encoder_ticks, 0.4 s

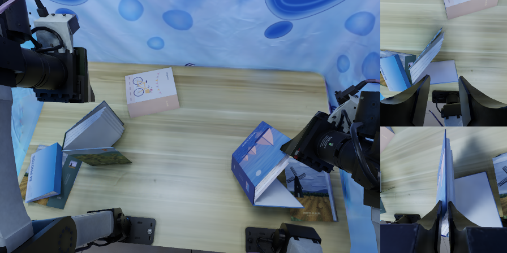R joints -4 58 69 -70 -16 24, 208 -184 232, 52 24 -82, -27 -87 -42, 8. L joints 11 85 109 -87 5 9, 275 272 303, 47 0 -88, 0 -100 0, 41. Camera 53 0 723, 36 7 -93, 8 -100 -4
2002,2707,2837,1256,1870,2316,8,2170,3017,3292,1062,2107,2154,41

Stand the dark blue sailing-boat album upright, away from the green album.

2168,2952,3039,1183,2039,2444,0,2170,3017,3292,1062,2107,2154,42
